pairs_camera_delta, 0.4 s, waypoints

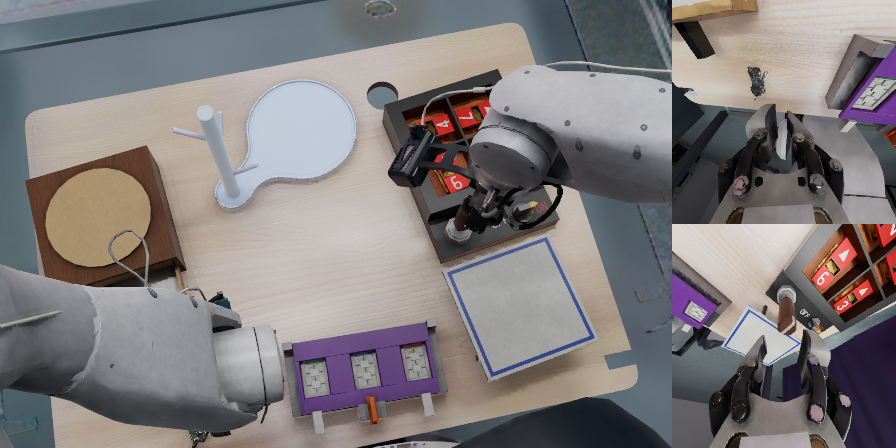R 186 -15 935, 0 32 95, 47 -84 28, 44. L -132 237 924, -11 39 92, 96 -18 20, 11. Camera 1029, 0 -32 -95

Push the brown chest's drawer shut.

R: position x=-13 y=-7 z=+10 rotation rx=-0.1 ry=-0.6 rz=-0.3 grip=+1 | L: position x=-55 y=+5 z=+5 rotation rx=+6.0 ry=-1.5 rz=-1.0 grip=-1
